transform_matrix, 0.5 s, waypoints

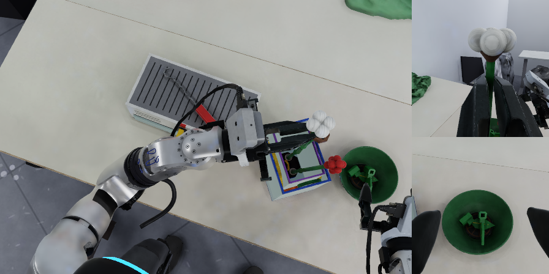R 361 -287 128, 86 28 -43, 31 -95 0, 81. L 335 -94 299, 53 -82 21, -84 -54 -1, 7. Camera 135 -28 827, 24 11 -96, 44 -90 0
right matrix: 0.410 0.312 0.857 0.361 0.133 -0.950 0.282 -0.287 0.902 -0.001 -0.432 0.128; gripper: 0.081
left matrix: -0.119 -0.841 0.528 0.335 0.170 -0.541 -0.824 -0.094 0.978 -0.008 0.207 0.299; gripper: 0.007

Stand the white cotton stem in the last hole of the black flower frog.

right matrix: 0.411 0.312 0.857 0.361 0.134 -0.950 0.282 -0.287 0.902 -0.001 -0.432 0.127; gripper: 0.082
left matrix: -0.109 -0.840 0.531 0.329 0.146 -0.542 -0.828 -0.091 0.983 -0.012 0.181 0.210; gripper: 0.000
